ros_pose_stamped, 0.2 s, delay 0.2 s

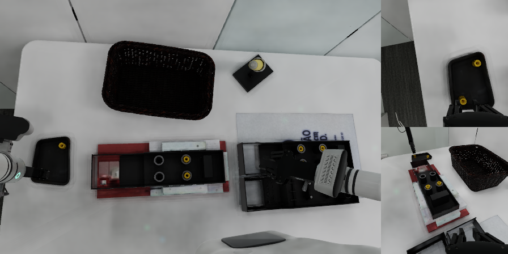R 216 -101 109, 28 65 -71, 92 -39 0, 15. L 209 494 53, 2 0 -100, -18 -98 0, 22. Camera 148 208 858, 22 -14 -97, -4 -99 14
right_pose: {position: {x: 0.2159, y: -0.1011, z: 0.1091}, orientation: {x: -0.772, y: -0.509, z: -0.318, w: 0.209}}
right_gripper: {position: 0.0154}
left_pose: {position: {x: 0.2090, y: 0.4940, z: 0.0528}, orientation: {x: 0.996, y: -0.091, z: 0.008, w: 0.001}}
left_gripper: {position: 0.0220}

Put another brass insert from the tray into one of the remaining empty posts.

right_pose: {position: {x: 0.2159, y: -0.1011, z: 0.1091}, orientation: {x: -0.772, y: -0.510, z: -0.318, w: 0.209}}
right_gripper: {position: 0.0163}
left_pose: {position: {x: 0.2082, y: 0.4943, z: 0.0522}, orientation: {x: 0.996, y: -0.087, z: -0.001, w: 0.000}}
left_gripper: {position: 0.0210}
